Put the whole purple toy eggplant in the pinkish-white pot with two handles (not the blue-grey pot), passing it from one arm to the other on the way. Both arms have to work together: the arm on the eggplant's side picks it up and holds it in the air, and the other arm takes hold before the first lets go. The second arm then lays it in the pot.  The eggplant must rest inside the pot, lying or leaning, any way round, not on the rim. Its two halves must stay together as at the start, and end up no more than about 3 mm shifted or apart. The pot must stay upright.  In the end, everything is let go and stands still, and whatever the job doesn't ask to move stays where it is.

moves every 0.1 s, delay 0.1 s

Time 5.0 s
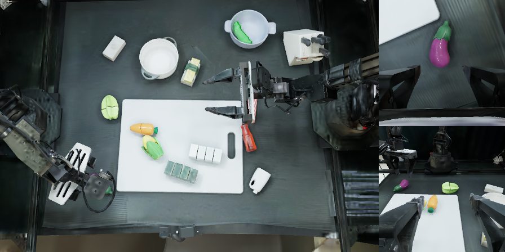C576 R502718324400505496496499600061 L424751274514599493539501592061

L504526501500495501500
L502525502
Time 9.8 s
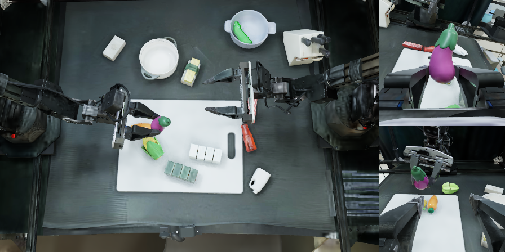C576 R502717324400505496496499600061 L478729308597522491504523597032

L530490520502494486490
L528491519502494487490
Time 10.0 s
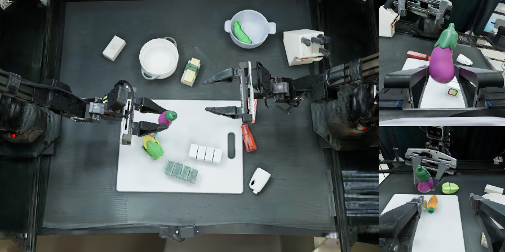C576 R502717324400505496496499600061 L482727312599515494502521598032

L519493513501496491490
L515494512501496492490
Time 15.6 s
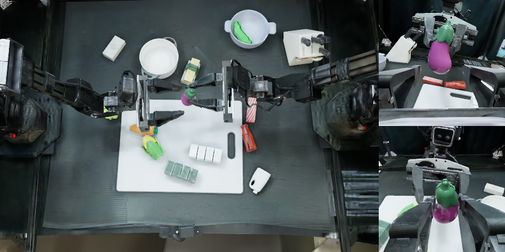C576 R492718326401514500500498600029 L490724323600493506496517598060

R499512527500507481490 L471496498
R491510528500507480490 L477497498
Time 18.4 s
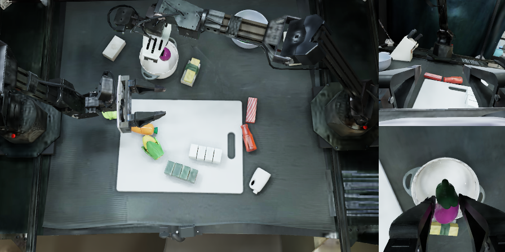C576 R469743367481598504524500597029 L479723322600492506496517598060

R500491499
R500491499
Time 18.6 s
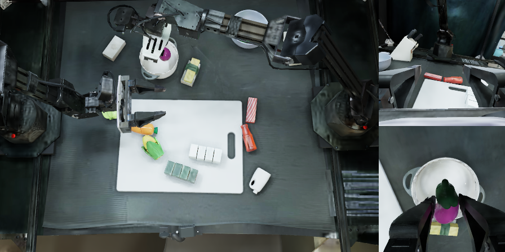C576 R469743367481598504524500597029 L479723322600492506496517598060

R500491499
R499492499
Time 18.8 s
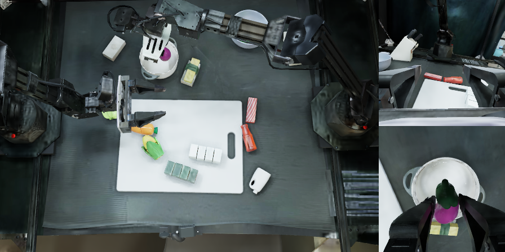C576 R469743367482598504523500597029 L479723322600492506496517598060

R499492500
R499492500
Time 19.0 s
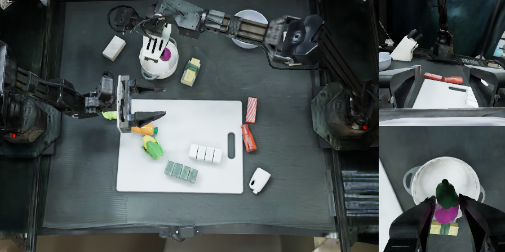C576 R469743367482598504523500597029 L479723322600492506496517598060

R499493500
R499495500
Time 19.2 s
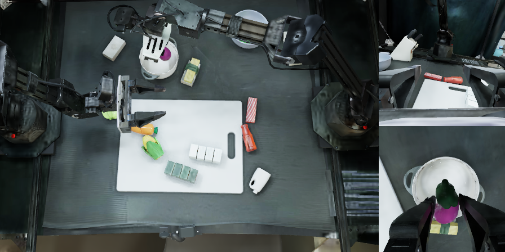C576 R469742367481598504523500597029 L479723322600492506496517598060

R499497500
hold
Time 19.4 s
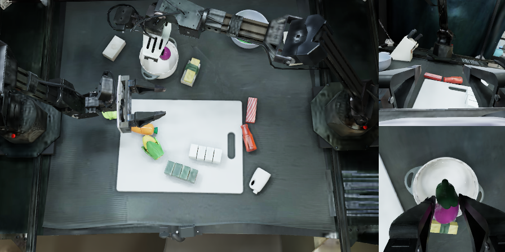C576 R469741367481598504523500597029 L479723322600492506496517598060

hold
hold
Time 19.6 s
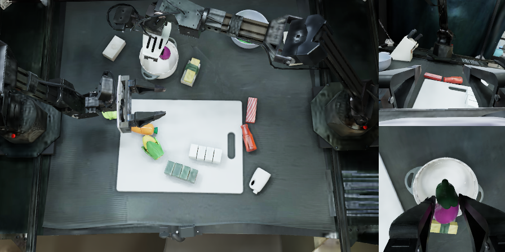C576 R469741367481598504523500597029 L479723322600492506496517598060

hold
R500511500499501496490
R500521500499501493490
R500534500499501493490
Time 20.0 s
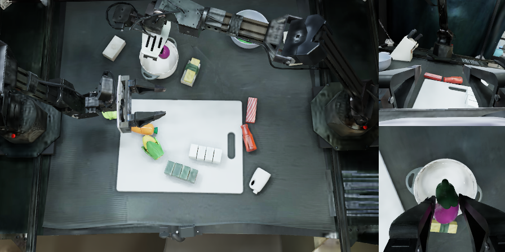C576 R469740367481598505523500597029 L479723322600492506496517598060

R501540499499500494490
R501533498499500497490
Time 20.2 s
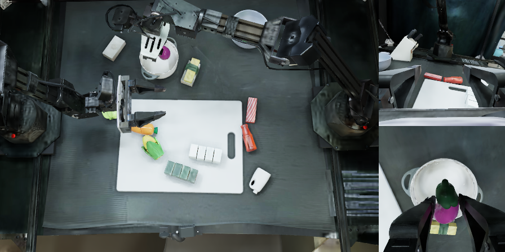C576 R469743368484599505523499597029 L479723322600492506496517598060

R502531497499500497490
R503532497499500496490
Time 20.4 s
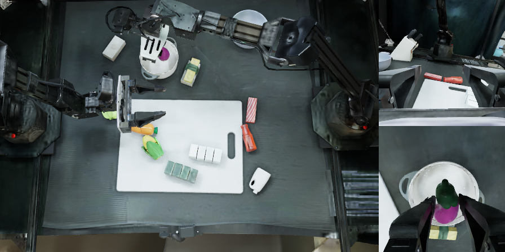C576 R468746368483598505523499597029 L479723322600492506496517598060

R504531497499500496490
R505530496498500496490
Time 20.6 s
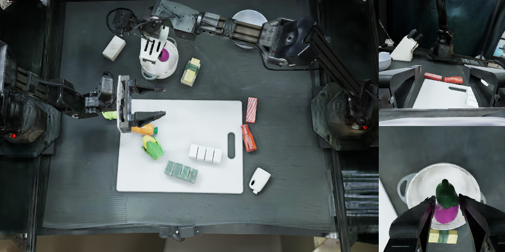C576 R468748368483598505523499597029 L479723322600492506496517598060

R505530496498500496490
R505530496498500496490
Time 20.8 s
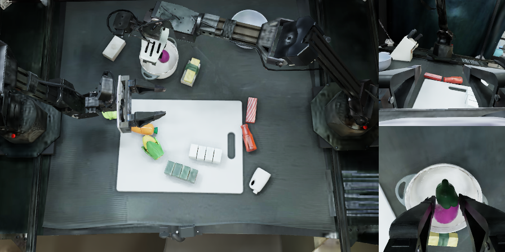C576 R468750368483598505523499597029 L479723322600492506496517598060

R505529496499500496490
R505528497499500496490
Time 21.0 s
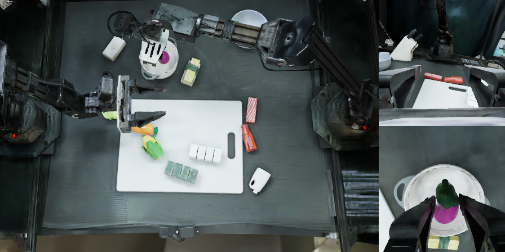C576 R468751368483598505523499597029 L479723322600492506496517598060

R505526496499500496490
R506523496498500495490
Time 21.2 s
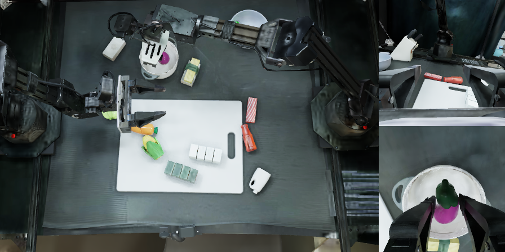C576 R468753368483598505523499597029 L479723322600492506496517598060

R506520496498500495490
R505519496498500496490
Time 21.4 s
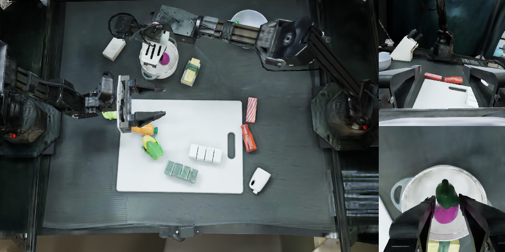C576 R468754368484599505523499597029 L479723322600492506496517598060

R503516497499500497490
R503516497499500497490
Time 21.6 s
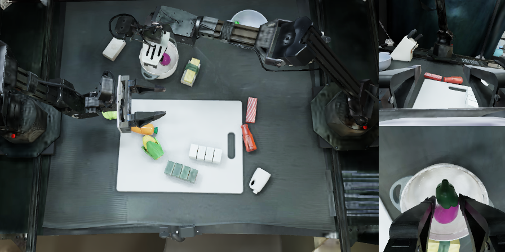C576 R468754368484599504523500597029 L479723322600492506496517598060

R503514497
R502509497
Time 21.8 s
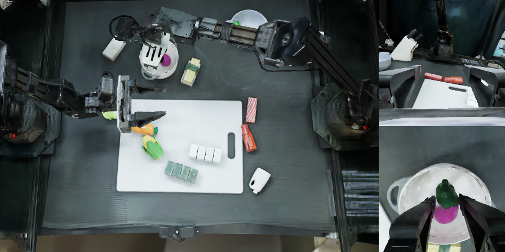C576 R469756368485599504523500597029 L479723322600492506496517598060

R502506498
R501503498
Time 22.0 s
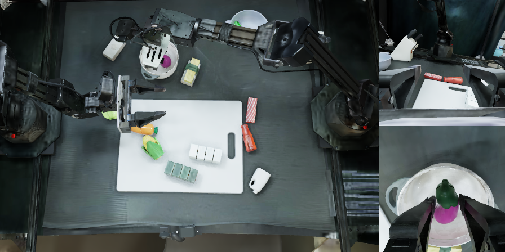C576 R469757367486599504523500597029 L479723322600492506496517598060

R501501500
hold
